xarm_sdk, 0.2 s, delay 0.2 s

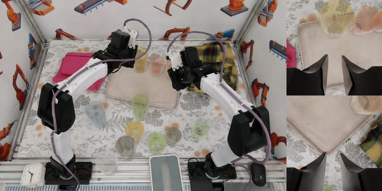R 354 -164 149, 50 31 -81, 56 -83 3, 25. L 464 44 186, 72 -32 -62, -38 -92 4, 25. Camera -166 -4 960, 49 -1 -87, 0 -100 1
right.set_servo_cartesian([353.9, -164.1, 149.2, 177.6, -36.1, 35.4])
right.set_gripper_position(222)
left.set_servo_cartesian([463.6, 44.1, 185.9, 176.3, -51.8, -19.4])
left.set_gripper_position(225)

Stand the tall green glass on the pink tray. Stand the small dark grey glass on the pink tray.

right.set_servo_cartesian([289.7, -161.7, 146.4, 181.3, -40.2, 29.6])
right.set_gripper_position(265)
left.set_servo_cartesian([399.4, 38.0, 201.9, 175.2, -54.8, -25.3])
left.set_gripper_position(271)
